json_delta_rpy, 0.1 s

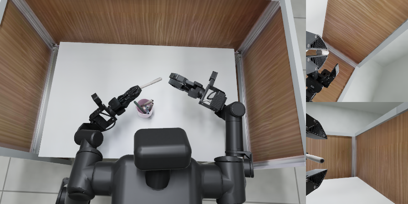R 468 -56 232, 44 90 -1, 1 -1 -100, 61. L 406 101 233, 65 -74 16, -67 -47 57, 12. Camera 8 14 1267, 31 1 -95, 4 -100 0

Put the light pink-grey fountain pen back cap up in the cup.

{"right": {"grip": 0.56}, "left": {"position": {"x": 1.6, "y": -1.5, "z": -0.6}, "rotation": {"roll": -1.2, "pitch": -0.7, "yaw": 0.0}, "grip": 0.00}}
